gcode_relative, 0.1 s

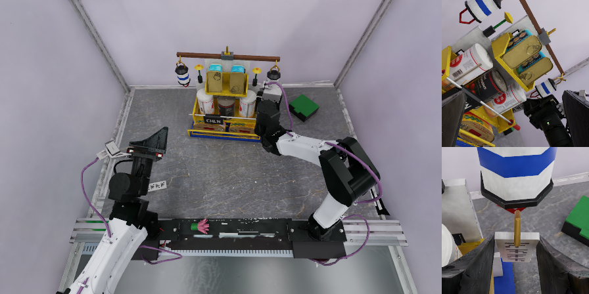R 465 -147 219, 97 -24 -4, -24 -97 2, 34. L 256 233 297, 96 -10 28, -29 -47 83, 83. Camera -108 16 857, 49 3 -87, 1 -100 -3

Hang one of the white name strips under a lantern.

T1 G91 G1 X1.8 Y-0.9 Z-2.1 A-0.1 B-0.1 C1.5 S0.0
T2 G91 G1 X0.0 Y0.0 Z0.0 A0.0 B0.0 C0.0 S83.9
